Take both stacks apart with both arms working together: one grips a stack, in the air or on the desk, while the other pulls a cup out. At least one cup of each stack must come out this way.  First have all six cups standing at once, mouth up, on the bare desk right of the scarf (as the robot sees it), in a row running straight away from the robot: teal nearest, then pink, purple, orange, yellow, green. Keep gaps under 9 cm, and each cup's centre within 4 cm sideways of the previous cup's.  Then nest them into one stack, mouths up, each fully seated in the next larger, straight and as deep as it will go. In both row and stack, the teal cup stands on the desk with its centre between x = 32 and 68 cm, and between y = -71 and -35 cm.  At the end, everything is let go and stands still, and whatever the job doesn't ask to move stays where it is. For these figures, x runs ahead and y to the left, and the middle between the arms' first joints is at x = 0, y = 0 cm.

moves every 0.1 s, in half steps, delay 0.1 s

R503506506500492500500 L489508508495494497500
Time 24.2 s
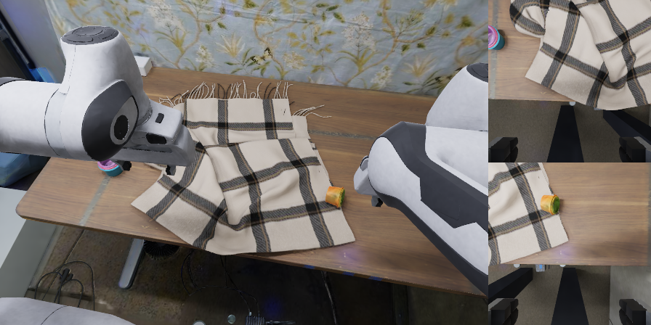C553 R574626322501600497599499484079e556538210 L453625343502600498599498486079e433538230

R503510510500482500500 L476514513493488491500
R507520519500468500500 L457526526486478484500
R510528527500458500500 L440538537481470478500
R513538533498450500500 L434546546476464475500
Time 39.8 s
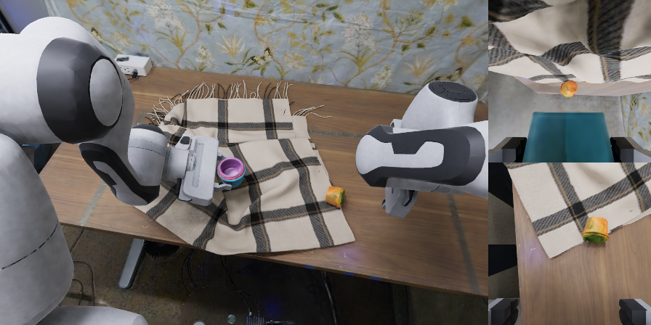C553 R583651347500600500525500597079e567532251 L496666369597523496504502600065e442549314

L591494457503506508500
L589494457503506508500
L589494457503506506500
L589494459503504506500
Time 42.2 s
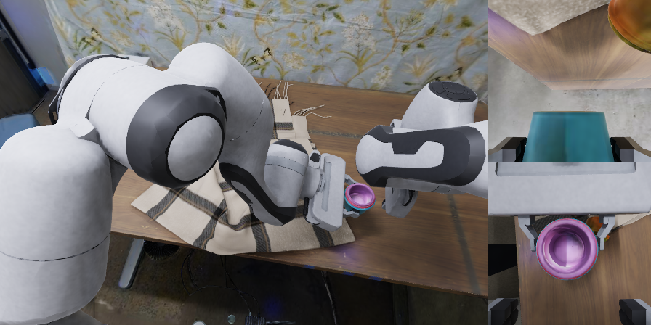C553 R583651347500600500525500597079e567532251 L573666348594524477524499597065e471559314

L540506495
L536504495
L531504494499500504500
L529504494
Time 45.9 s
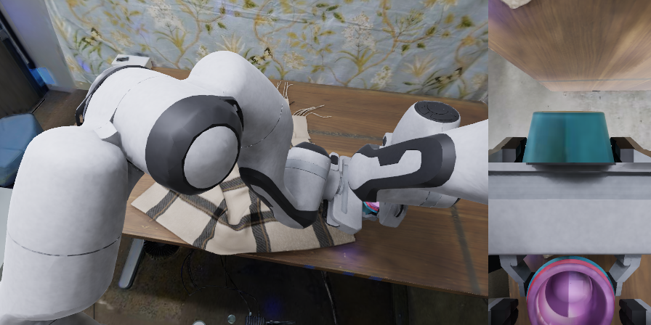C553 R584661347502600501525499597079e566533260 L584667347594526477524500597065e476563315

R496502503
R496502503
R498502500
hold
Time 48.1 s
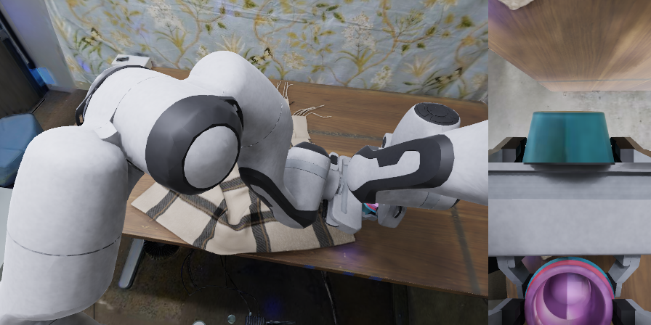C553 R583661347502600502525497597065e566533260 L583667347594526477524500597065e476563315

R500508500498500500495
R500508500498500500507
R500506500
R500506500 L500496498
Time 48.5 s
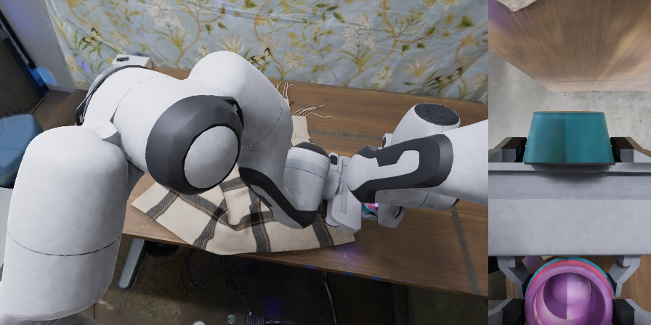C553 R583662347502600502525497597064e566533260 L583667347594526477524500597065e476563315

R500506500 L500496498
R500506500 L500496498
R500506500 L500496498
R500506500 L500496498
R500506500 L500496498
R500506500 L500496498
R500506500 L500496498
R502488498 L500496498
R501470496 L500496498
R501446496 L500496498
R499424494
R499410494
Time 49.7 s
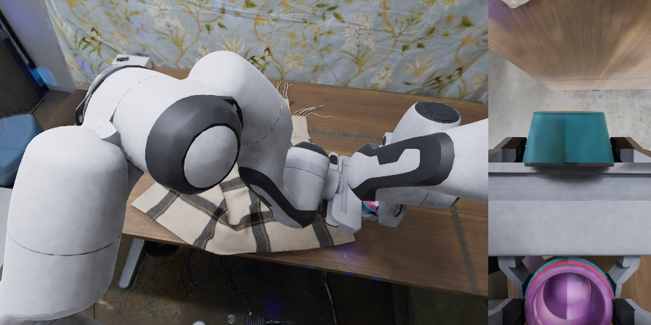C553 R583660348501600501525499597064e566533259 L584666347594525476525500597065e476563315

R499402492 L498508498
R501420490 L495512497
R502440488 L495514497
R504458487 L498514498
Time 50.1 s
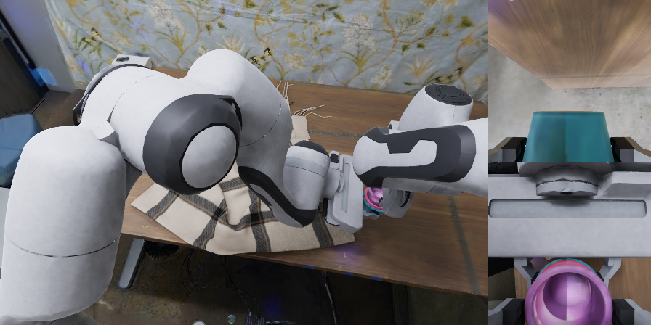C553 R582652348499600501525499597064e567532254 L584665347594524476525499597065e476562315

R506470487501500494500 L498510502
R506474487501500494500 L501508504
R506476487 L501506504
R507482489 L503504504
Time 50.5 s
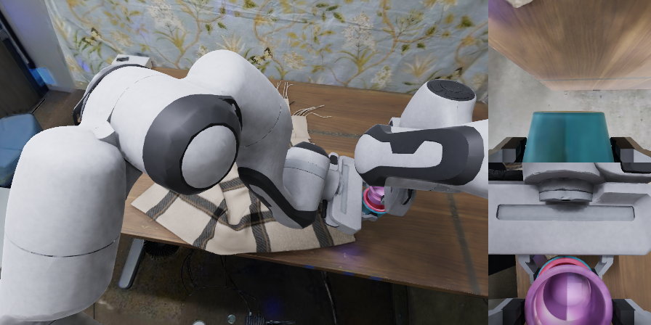C553 R582649348500600501524499597064e567532251 L583666346594526476525500597065e476562315

R505490489 L503504504
R503498492 L503502504
R499504496 L502502502
R498506500 L502502502
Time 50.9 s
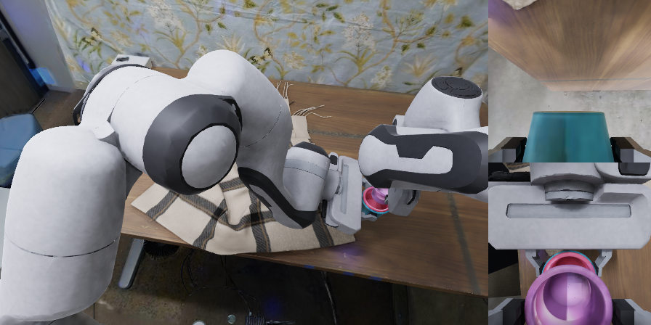C553 R583647346502600502525498597064e567532247 L583666346594526476524500597065e476562315

R498504502 L502502502
R501504504 L502502502
R501502504 L502502502
R503502504 L502502502
R503502504 L502502502
R503502504 L502502502
R503502504 L502502502
R503502504 L503500504
R503502504 L503500504
R503502504 L503500504
R503502504
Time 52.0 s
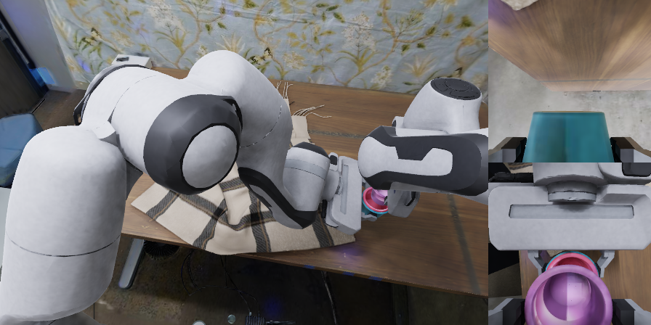C553 R583647346502600502525498597064e567532247 L583667346594526476524500597065e476562315

R501504504
R501504504
R501504504
R500504502
hold
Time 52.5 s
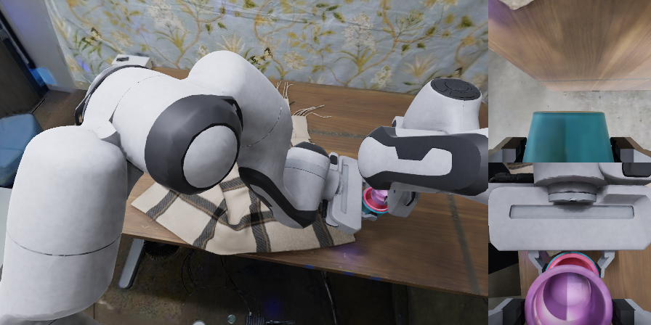C553 R583647346502600502525497597064e567532247 L583667347594526477524500597065e476562315

hold
hold
hold
R515496506
R529496508
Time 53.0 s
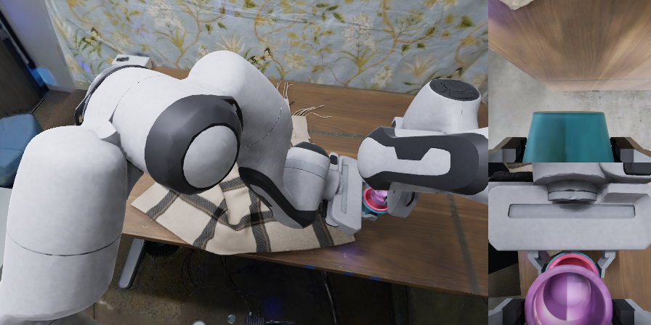C553 R583648346502600502525498597064e567532248 L583667347594526477524500597065e476562315

R554496513
R575496516
R587498518496496503500
R592498522496496503500
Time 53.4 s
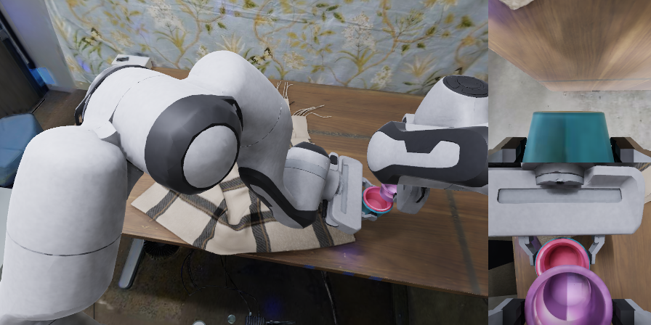C553 R590647348502600503526497596064e568532250 L583667347594526477524500597065e476562315

R586502526494496503500
R581504531495498505500
R572510538495498507500
R569514545497498508500
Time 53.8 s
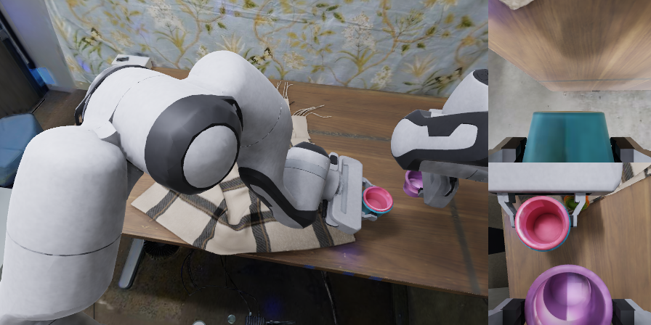C553 R605647352504600502526497597064e569533256 L583667347594526477524500597065e476562315

R566520551497498508500
R562524556497498508500
R556536553497498508500
R547548550497498510500
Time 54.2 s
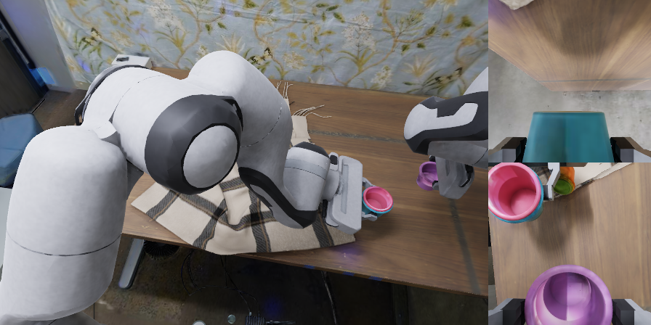C553 R615649358504600501525498597064e571536266 L583667347594526477524500597065e476562315

R531566536497498510500
R518578526499498508500
R505586520501498508500
R496590515503500508500
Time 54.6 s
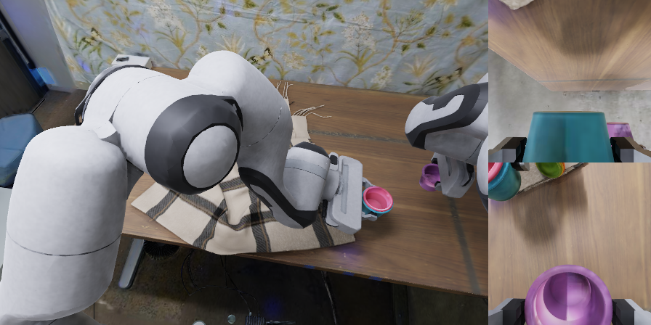C553 R622659362503600499525500597064e572541278 L583667347594526477524500597065e476562315

R491588511503500508500
R493584511503500506500
R495556511505498505500
R495550511505498507500
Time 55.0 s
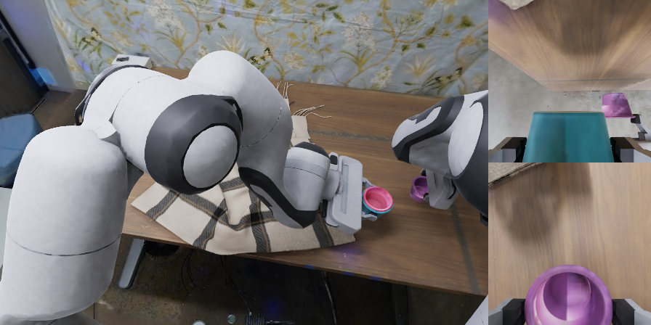C553 R621673362503600498525501597064e573546287 L583667347594526477524500597065e476562315

R495542511505500507500
R495538511505500507500
R495528511505500507500
R495526511505500505500
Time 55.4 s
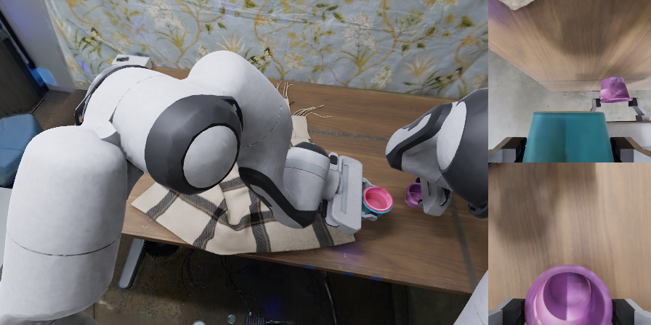C553 R621680362502600498525502597064e574550292 L583667347594526477524500597065e476562315

R495520511507500505500
R495518511507500505500
R495516511505500507500
R495512509505500507500
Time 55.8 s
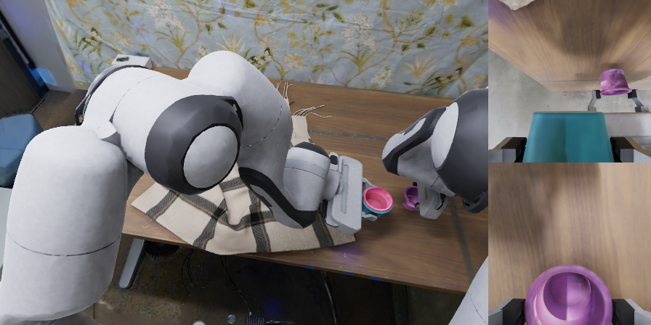C553 R621685362503600498525501597064e575552294 L583667347594526477524500597065e476562315

R497512510505500507500
R497512510505500505500
R497512510505500505500
R495506511507500505500
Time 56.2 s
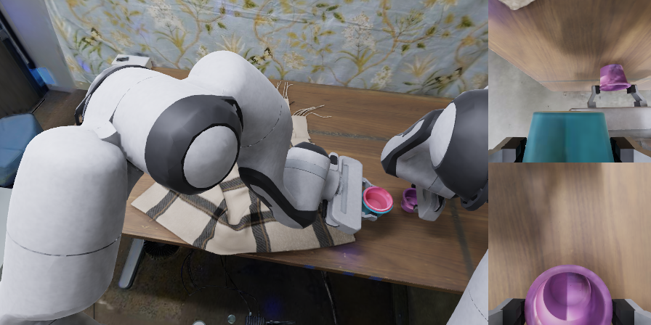C553 R621687362502600498525502597064e575553296 L583667347594526477524500597065e476562315

R495502511507500505500
R495498509507500505514
R495494509505500505512
R495496509505500505508
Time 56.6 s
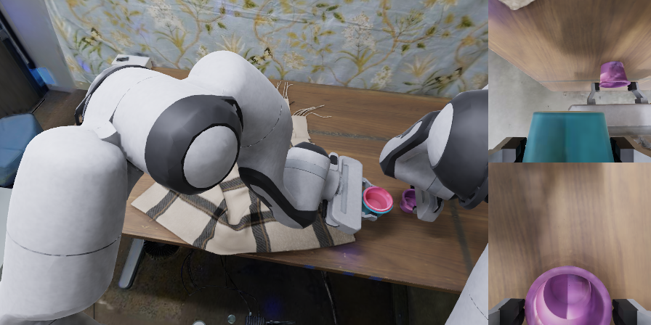C553 R621688363503600498525501597073e576554297 L583667347594526477524500597065e476562315

R495496507505500507500
R495496507505500505500
R499496504
R500496502
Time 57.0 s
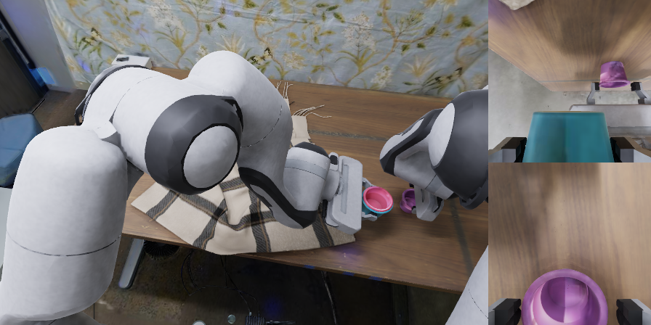C553 R621688364500600500525500597074e576554297 L583667347594526477524500597065e476562315

hold
hold
R498498498
R498498498
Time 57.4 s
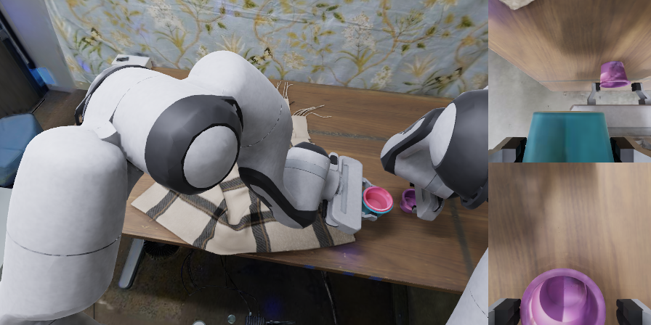C553 R621688364500600500525500597074e576554296 L583667347594526476524500597065e476562315

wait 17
R498472498
R500446498
R487406494
R478376485
R449364471
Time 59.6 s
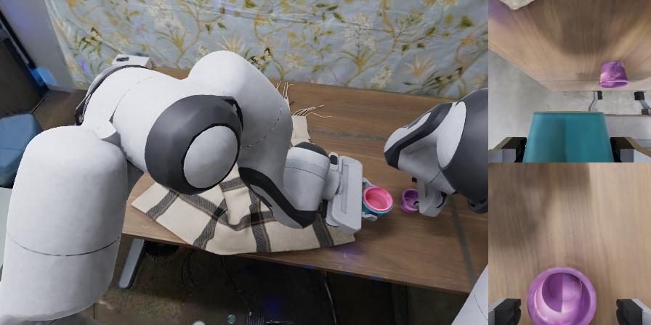C553 R620681365499600502525498597074e575550292 L583667347594526476524500597065e476562315

R426364458497502494500
R413392452497502494460
R412420448497502494460
R416450447497502494460
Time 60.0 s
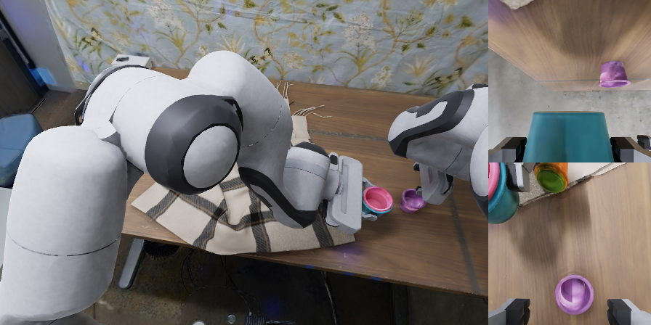C553 R611662361498600503524498597049e571540277 L583667347594526477524500597065e476562315

R422468450495502493468
R425482452495502493490
R423488454497502492500
R419492457497502494506
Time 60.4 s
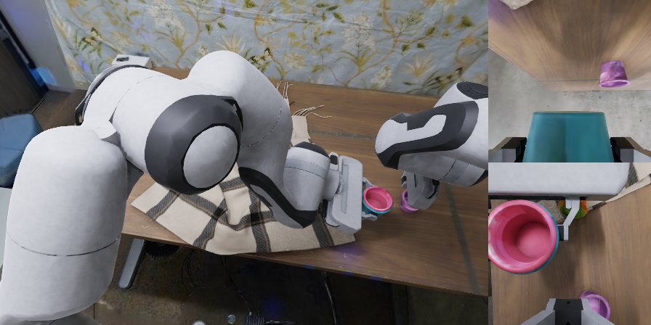C553 R598657355499600502524498597000e568535265 L583667347594526477524500597065e476562315

R420492459499502494505
R446492471501502492505
R457492478501502492505
R465494481501502492505
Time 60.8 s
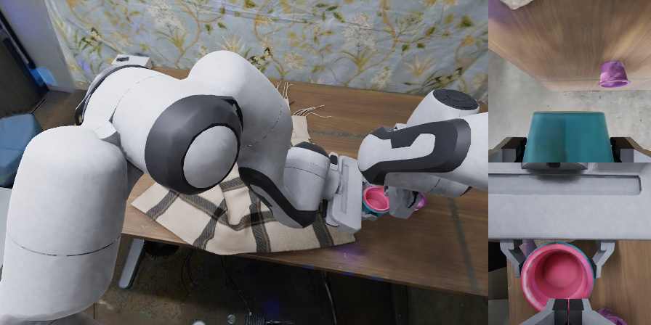C553 R586656349499600501524499597001e567533258 L583667347594526477524500597065e476562315

R478496489501502494505
R487496494501502494505
R496496501501502492505
R501498504501502492505
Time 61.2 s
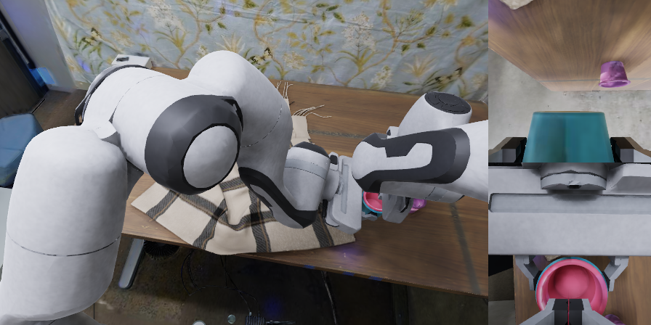C553 R582656347499600501524499597001e566532255 L583667347594526477524500597065e476562315

R503512504501502492505
R503524504501502494505
R503534504501502494505
R503532506499502494505
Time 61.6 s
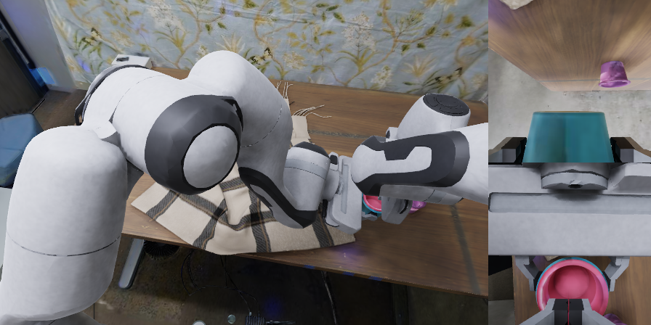C553 R582656347500600502524498597001e566532255 L583667347594526477524500597065e476562315

R505534507499502494505
R506534511497502494505
R506536513497502494505
R506536513497502496505
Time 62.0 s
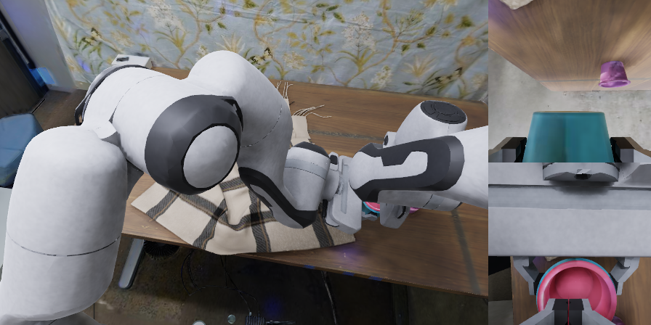C553 R582659346500600503524497597001e566533257 L583667347594526477524500597065e476562315

R504536514497502496505
R504536514497502496505
R502530514497502496505
R502524514500502498505
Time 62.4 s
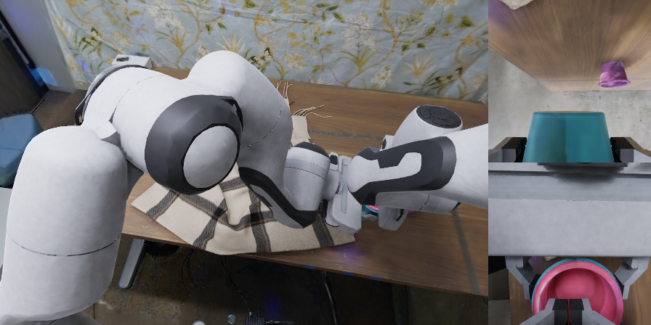C553 R583662346501600502524498597001e566533259 L583667347594526477524500597065e476562315

R502518514500502498505
R502516512500502498505
R502516512498502498505
R502516512498502498505
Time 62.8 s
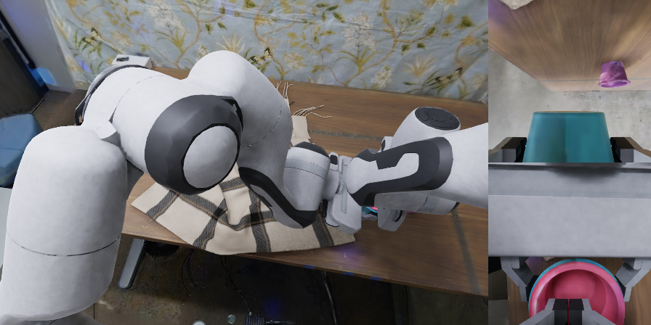C553 R583663346501600503524497597001e566533260 L583667347594526477524500597065e476562315

R502514512498504498505
R502510512500504498505
R504506512500502498505
R503500508500502500505
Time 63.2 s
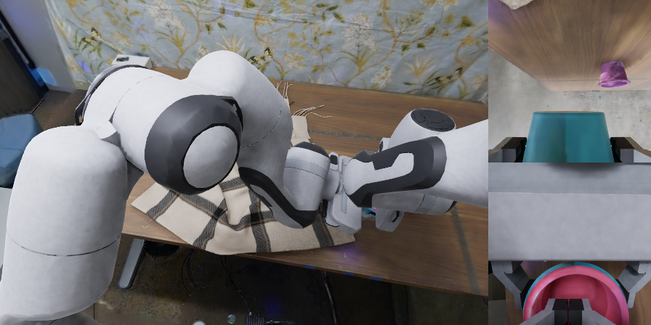C553 R582664347502600502524498597001e566534262 L583667347594526477524500597065e476562315

R505498503500500500505
R502496500500500500505
R500496498500500500505
R499496496500500500505
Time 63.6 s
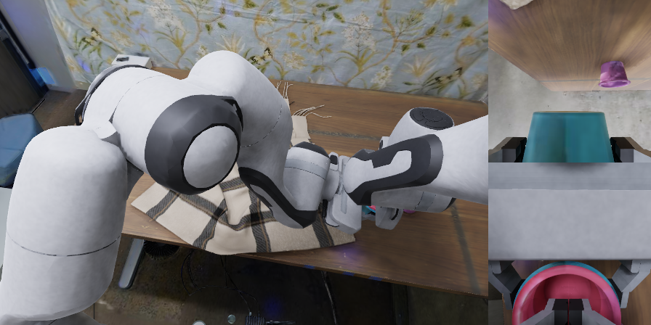C553 R583665348502600502525497597001e566534264 L583667347594526477524500597065e476562315

R497496496500500500505
R499496496500500500505
R499496496500500500505
R499496496500500500505
R499496496500500500505
R499496496500500500505
R499496496500500500505
R499496496500500500505
R499496496500500500505
R499496496500500500505
R499498496500500500505
R499498496500500500505
R499500496500500500505
R499500496500498500505
R499500496500498500505
